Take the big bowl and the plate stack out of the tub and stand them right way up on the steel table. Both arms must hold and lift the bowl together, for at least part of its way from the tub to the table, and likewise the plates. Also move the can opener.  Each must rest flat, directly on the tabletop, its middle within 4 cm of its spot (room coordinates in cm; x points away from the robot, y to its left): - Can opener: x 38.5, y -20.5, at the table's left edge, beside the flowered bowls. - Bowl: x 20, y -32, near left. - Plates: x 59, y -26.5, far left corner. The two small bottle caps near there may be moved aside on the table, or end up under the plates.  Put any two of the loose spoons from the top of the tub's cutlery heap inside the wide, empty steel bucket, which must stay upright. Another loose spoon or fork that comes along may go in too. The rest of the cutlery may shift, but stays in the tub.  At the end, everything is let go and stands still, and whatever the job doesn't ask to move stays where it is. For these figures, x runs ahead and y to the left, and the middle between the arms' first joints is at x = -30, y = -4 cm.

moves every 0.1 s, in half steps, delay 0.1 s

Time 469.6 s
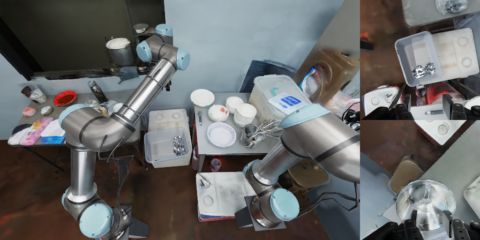C551 R722665369519597518430500572042 L480648430500600499510501600053

hold
hold
hold
hold
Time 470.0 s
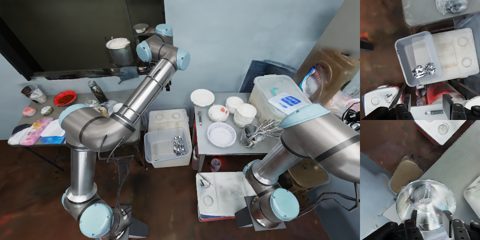C551 R722665369519597518430500572042 L480648430500600499510501600053

hold
hold
hold
hold
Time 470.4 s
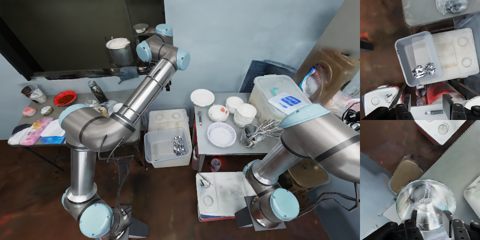C551 R722665369519597518430500572042 L480648430500600499510501600053

hold
hold
hold
hold
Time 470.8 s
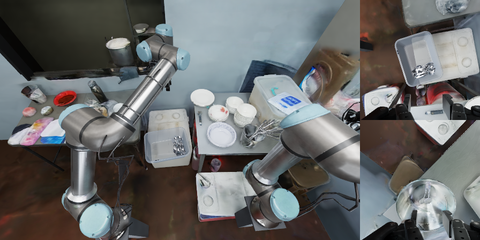C551 R722665369519597518430500572042 L480648430500600499510501600053

done
